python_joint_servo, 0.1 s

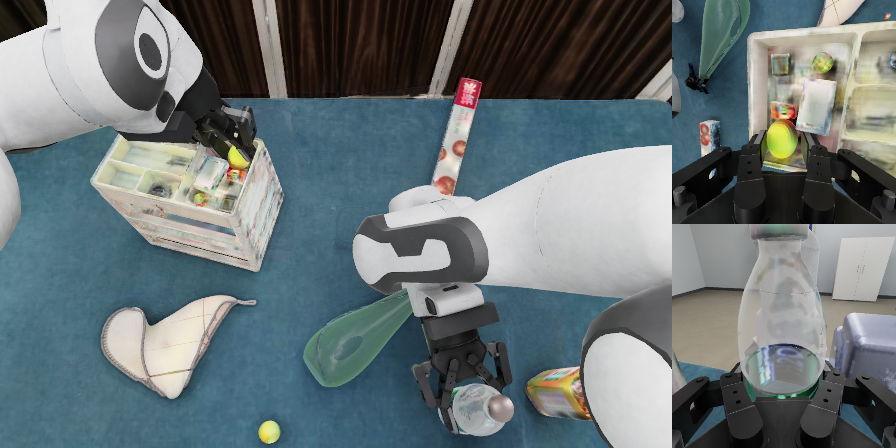R joints -7 27 22 -135 -7 84 142, 190 -199 107, -92 -30 -27, -31 95 1, 59. L joints -21 4 18 -121 -22 120 156, 530 159 244, -7 -30 -95, 19 93 -31, 35. Camera 176 -3 860, 37 2 -93, 4 -100 0
right.servo_j([-0.118, 0.468, 0.382, -2.351, -0.125, 1.473, 2.478])
right.gripper.move(0.059)
left.servo_j([-0.364, 0.063, 0.315, -2.120, -0.383, 2.086, 2.719])
left.gripper.move(0.035)

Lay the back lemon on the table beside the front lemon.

right.servo_j([-0.115, 0.474, 0.378, -2.359, -0.136, 1.480, 2.486])
right.gripper.move(0.019)
left.servo_j([-0.362, 0.055, 0.315, -2.133, -0.395, 2.094, 2.737])
